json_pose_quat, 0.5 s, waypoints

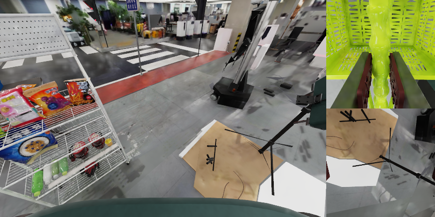R 400 -484 1164, 50 -27 -83, 73 -39 56, 86. L 114 531 357, 1 -1 -100, 45 -89 1, 13. Base. Head 0 41. Camera 110 -1 1428, 76 1 -65, 0 -100 -1
{"right": {"position": [0.400, -0.484, 1.164], "rotation": [0.254, 0.820, 0.490, 0.150], "gripper": 0.086}, "left": {"position": [0.114, 0.531, 0.357], "rotation": [0.005, 0.973, 0.230, 0.004], "gripper": 0.013}, "base": [0.000, 0.000, 0.000], "head": [0.000, 0.717]}

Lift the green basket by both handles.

{"right": {"position": [0.400, -0.483, 1.164], "rotation": [0.255, 0.820, 0.491, 0.150]}, "left": {"position": [0.114, 0.531, 0.457], "rotation": [0.000, 0.973, 0.230, -0.001], "gripper": 0.000}, "base": [0.000, 0.000, 0.001]}
